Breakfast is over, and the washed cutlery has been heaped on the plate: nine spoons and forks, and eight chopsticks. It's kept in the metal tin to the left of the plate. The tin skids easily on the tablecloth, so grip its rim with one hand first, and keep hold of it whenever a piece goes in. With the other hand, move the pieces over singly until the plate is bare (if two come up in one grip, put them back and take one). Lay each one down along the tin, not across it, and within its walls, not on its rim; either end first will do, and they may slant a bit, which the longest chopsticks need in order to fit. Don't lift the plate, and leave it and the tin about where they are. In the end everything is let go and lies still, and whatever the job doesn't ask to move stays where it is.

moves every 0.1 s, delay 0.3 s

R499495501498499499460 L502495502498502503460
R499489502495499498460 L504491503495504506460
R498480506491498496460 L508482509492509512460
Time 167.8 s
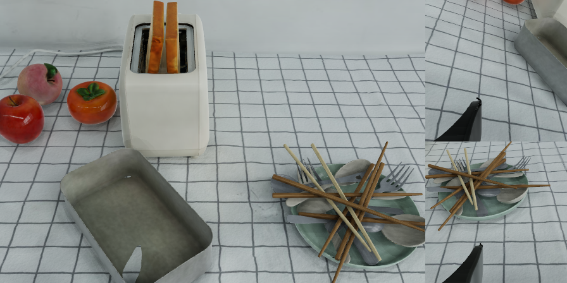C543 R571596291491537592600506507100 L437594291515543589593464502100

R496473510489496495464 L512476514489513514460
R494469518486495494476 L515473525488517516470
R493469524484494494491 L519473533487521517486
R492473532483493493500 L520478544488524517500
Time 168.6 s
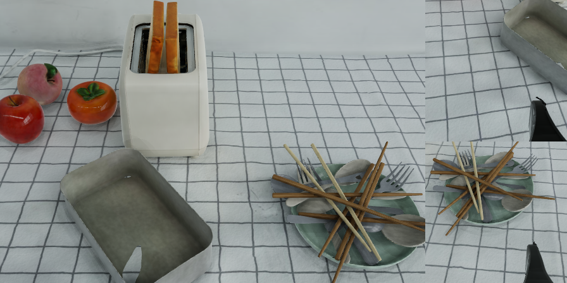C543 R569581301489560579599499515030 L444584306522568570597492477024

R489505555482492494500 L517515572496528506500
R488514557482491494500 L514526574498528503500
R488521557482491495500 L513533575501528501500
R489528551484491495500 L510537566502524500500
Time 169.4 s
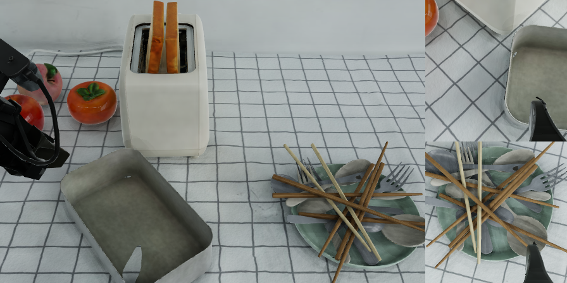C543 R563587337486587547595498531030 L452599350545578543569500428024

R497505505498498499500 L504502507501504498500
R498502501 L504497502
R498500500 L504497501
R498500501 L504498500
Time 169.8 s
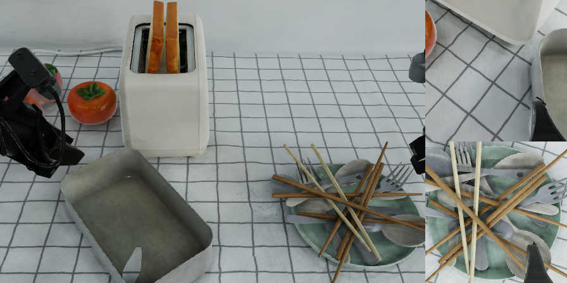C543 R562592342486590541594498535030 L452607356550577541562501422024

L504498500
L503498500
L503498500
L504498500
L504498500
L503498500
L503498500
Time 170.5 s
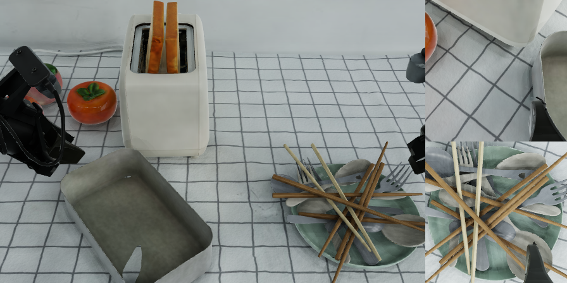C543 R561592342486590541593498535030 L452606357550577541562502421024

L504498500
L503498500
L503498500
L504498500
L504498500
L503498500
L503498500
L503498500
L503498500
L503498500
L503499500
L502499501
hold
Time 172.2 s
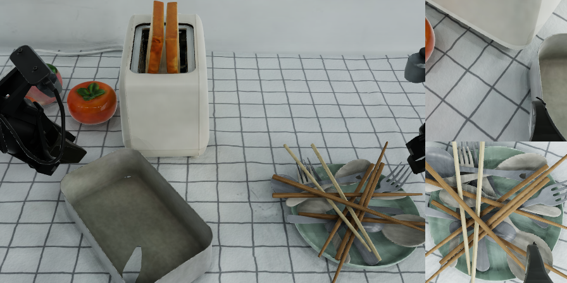C543 R561592342486590541593498536030 L453606357551576540561501421024

R487514494500472491493 L507516503
R482520492500460486500 L507521503
R480523489500455485500 L506523502
R480524488500456486500 L505521500
R481523488500458486500 L504519499
R487516491500472491500 L503517499
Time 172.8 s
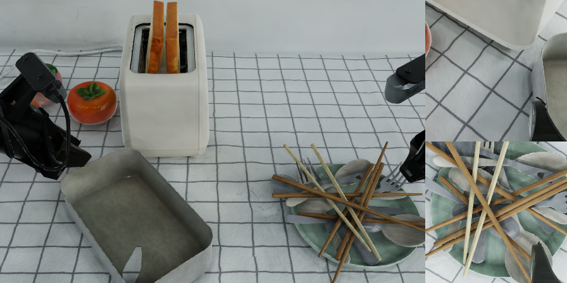C543 R556596341484592536574487566024 L454610358552575540562500421024

R493509494500486495500 L502517499
R499505497499495499500 L502513498
R501503498 L502508498
R501503498 L502505497
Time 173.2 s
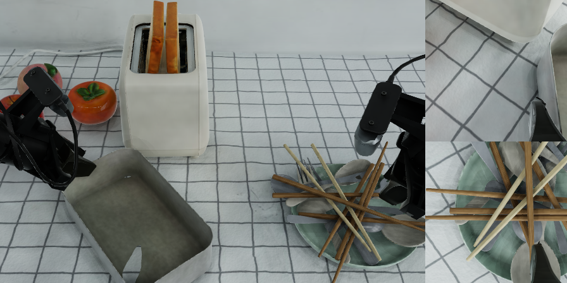C543 R551601338482594530544480588024 L455615358552575541562500421024

R501502498 L502504497
R500502498 L502504497
R500502498 L502503498
R500502498 L502503498
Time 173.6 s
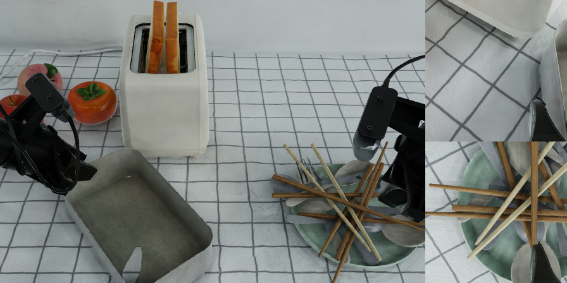C543 R551602338482594530542480588024 L455617358552575541562500421024

R500502498 L502503498
R500502498 L501503498
R501502498 L501503498
R501502498 L501502498499500500476
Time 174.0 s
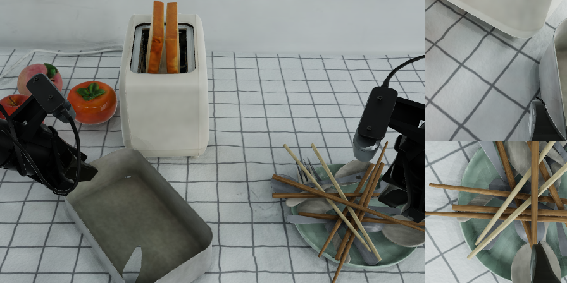C543 R551602338482594530542480588024 L455617358552575541562501421024

R500502498 L501502498499500500476
R500502498 L501502498499500500489
R500502498 L501502498
R500502498 L501502498
R500502498 L501502498
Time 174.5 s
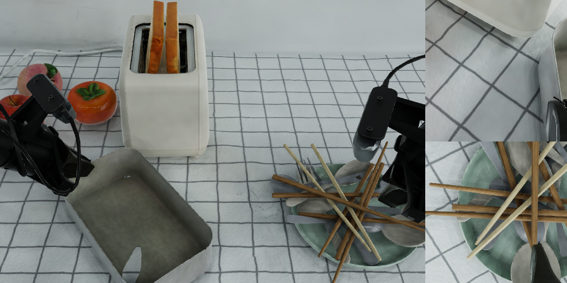C543 R551602338482594530542480589024 L455617358552575541562500421002

R500501498 L501502498
L501502498
L501502498
L501502499
L501502498
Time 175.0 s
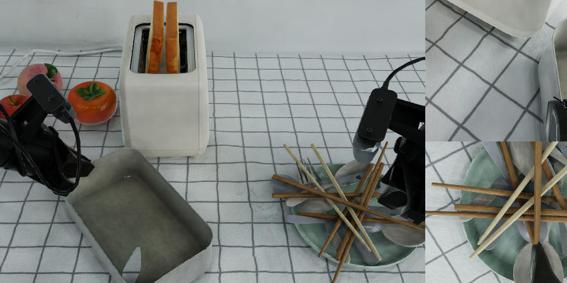C543 R551602338481594529542481589024 L455617358552575541562500421002

L501502499
L501502499
L501502499
L501502499
L501502499
L501502499
L501502499
L501501499
L501501499
L501502499
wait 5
R500510501500500500494
R500519502500500500494
R500521503
R499520506
R499516506
R498514507
R498511506
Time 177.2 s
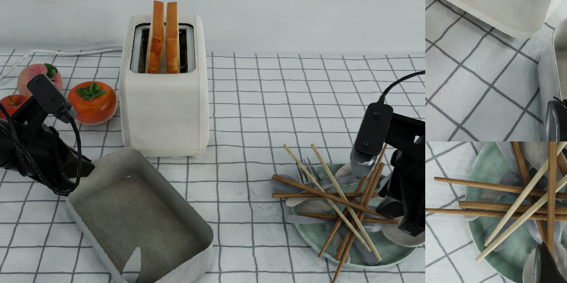C543 R551608337481594527542483589018 L455617358552575541562500421002

R498509506
R497509505
R497509506
R497510506
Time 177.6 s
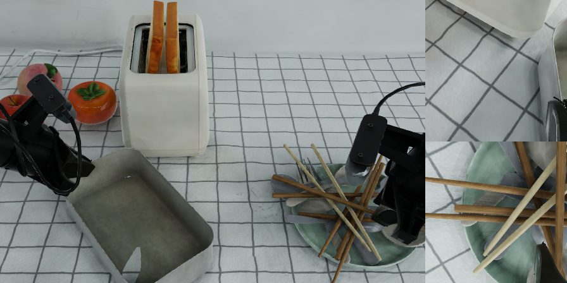C543 R551612338482594528542482589018 L455617358552575541562500421002

R497507505
R497504504
R497502503
R498501503
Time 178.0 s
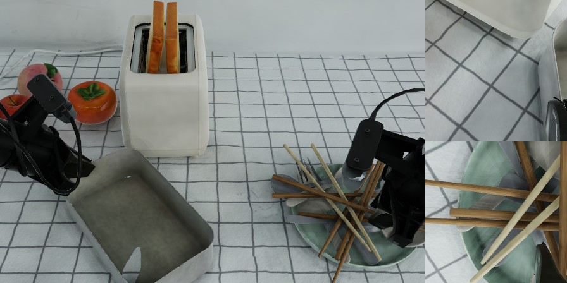C543 R551614338482594528543482589018 L455617358552575541562500421002

R498501503
R498501503
R498501503
R498501503
R498501503
R498501503
R498501502
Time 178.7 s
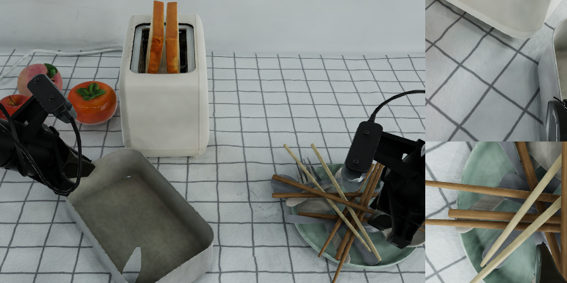C543 R551615339482594528543482589018 L455617358552575541562500421002

hold
hold
hold
hold
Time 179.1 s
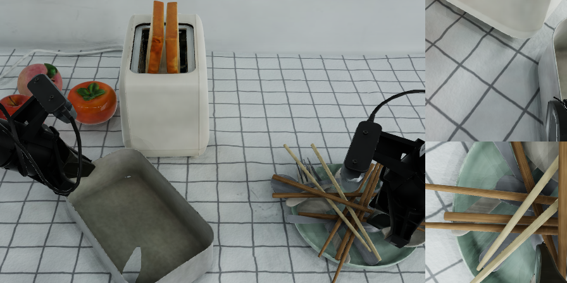C543 R551615339482594529542481589018 L455617358552575541562500421002

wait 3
R500499500501501500482
R500499500501501500482
R501500500501500500494
hold
hold
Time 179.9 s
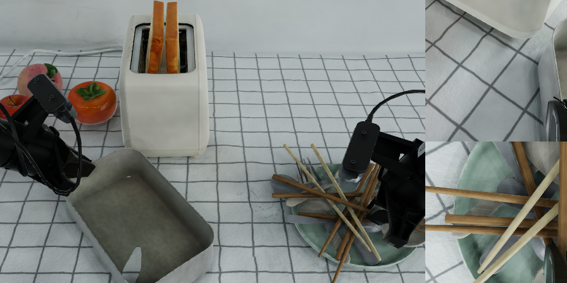C543 R550615339481594529543481588004 L455617358552575540562500421002

hold
R501490499
R501480499
R502464499
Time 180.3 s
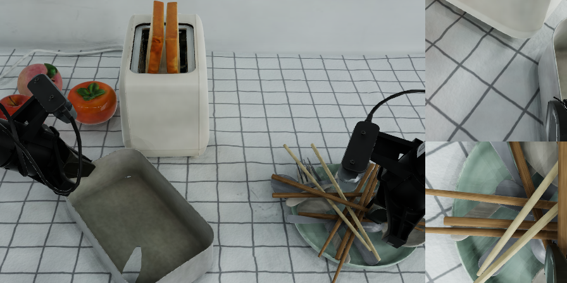C543 R550615340481594530543480588004 L455617358552575540562500421002

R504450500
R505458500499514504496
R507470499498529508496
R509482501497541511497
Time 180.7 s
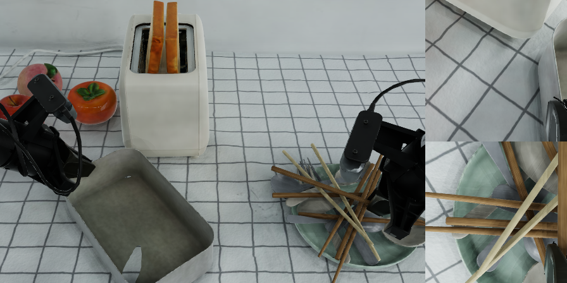C543 R550607340480593530542480589004 L455617358552575540562500421002

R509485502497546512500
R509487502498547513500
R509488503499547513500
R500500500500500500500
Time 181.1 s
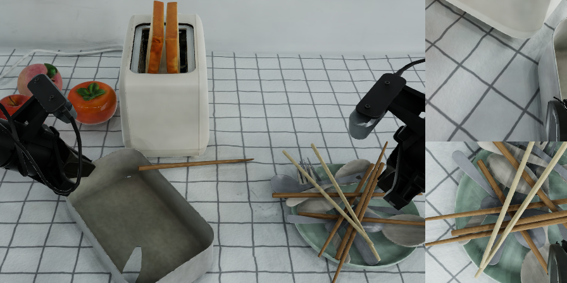C543 R551600340483593533573489568000 L455617358552575540562500421002

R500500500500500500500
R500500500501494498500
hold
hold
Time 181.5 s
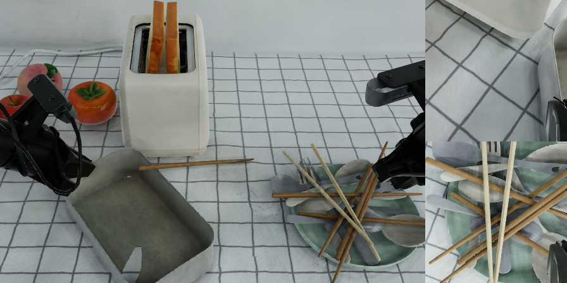C543 R553598340487592536587494548000 L455617358552575540562500421002

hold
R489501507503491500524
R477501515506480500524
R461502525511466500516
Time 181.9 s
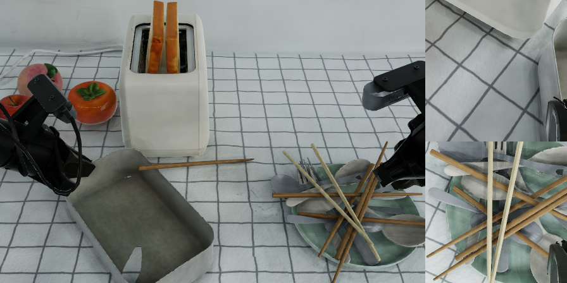C543 R553598340487592536588494547000 L455617358552575540562500421002

R450501533514457500500
R444500536516452500500
R443500537517450499500
R443500535517450499500
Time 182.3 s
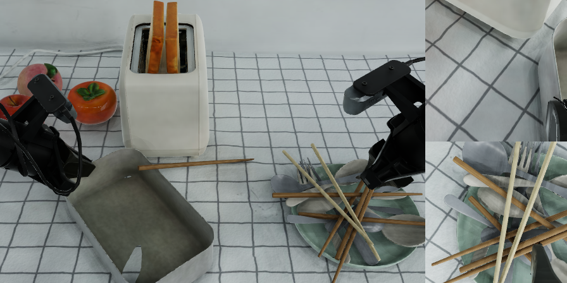C543 R544600346475589537571491570023 L455617358552575540562500421002

R443500533517449499500
R443501530515449500500
R443501528515449500500
R451500521512456500500
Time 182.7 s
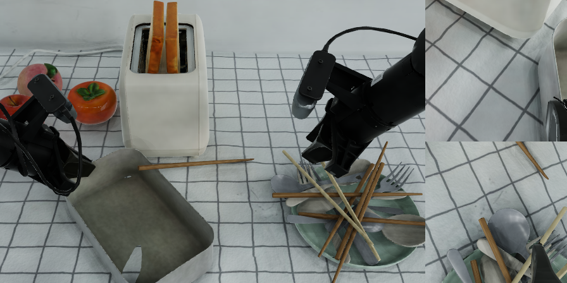C543 R526602360455582535526475593023 L455617358552575540562500421002

R459500515510463499500
R475499505505477499500
R488499499502487500500
R496499496500494500500
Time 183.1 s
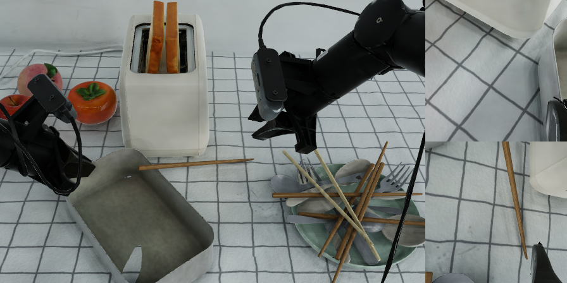C543 R510603370441578521480461590023 L455617358552575540562500421002

R499498497500497500500
R499497497
R499497498
R499497498
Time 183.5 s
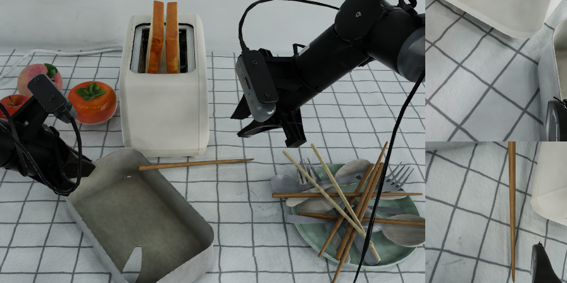C543 R507604370439578516471460587023 L455617358552575540562500421002

R499497497
R499497498
R499497498
R499497497
R499497498
R499497498
R499497497
R499497498
R499497498
R499497497
R499497498
R499497498
R499497497
R499497498
R499497498
R499497497
R499497498
R499497498
R495508495499497499500
R490518493498495499500
R488528493496495498500
R489531495496496497500
R491527498496498498500
R495516499498498498500
R495511500
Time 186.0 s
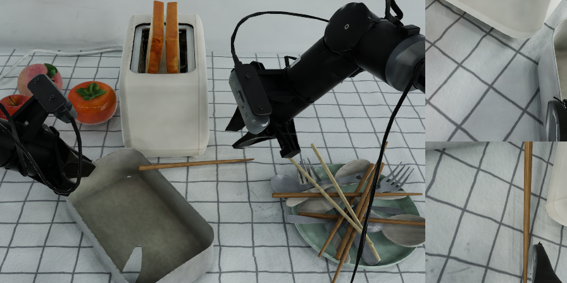C543 R504612369440579511468463587023 L455617358552575540562500421002

R495509500
R494509500499499499500
R495507501
R495506501
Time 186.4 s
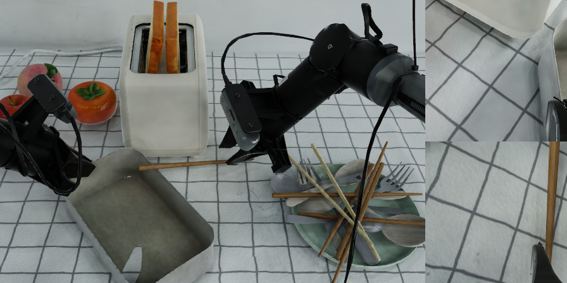C543 R503617368441580509466466588023 L455617358552575540562500421002

R495505500
R494505500
R494506500
R495503500
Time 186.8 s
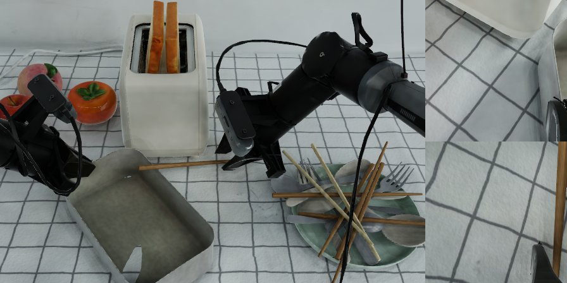C543 R501620369442581508466467588023 L455617358552575540562500421002

R497501501
R498499501
R499498501
R499497501
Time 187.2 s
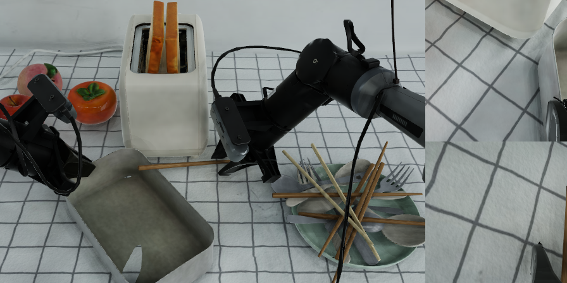C543 R500623368442581507465467588023 L455617358552575540562500421002

R499498500
R499498500
R499498500
R499498500
R499498500
R499498500
R499498500
R499498500
R499498500
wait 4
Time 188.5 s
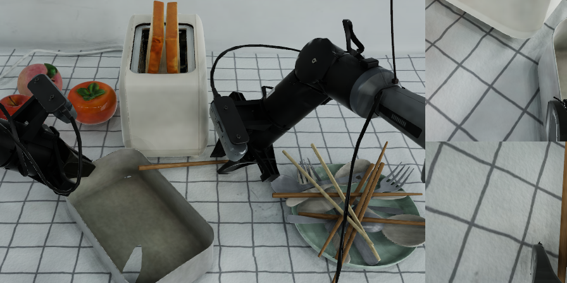C543 R500622369442581508466466588023 L455617358552575540562500421002

hold
R500502500
R500504500500501500500
R500503500500501500477
R500502500500501500477
R500501500500501500490
hold
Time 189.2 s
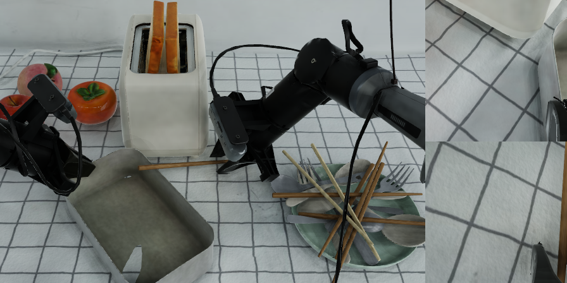C543 R500623369442581508465467588010 L455617358552575540562500421002

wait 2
R501492499
R502483498
R504470490
R504457483
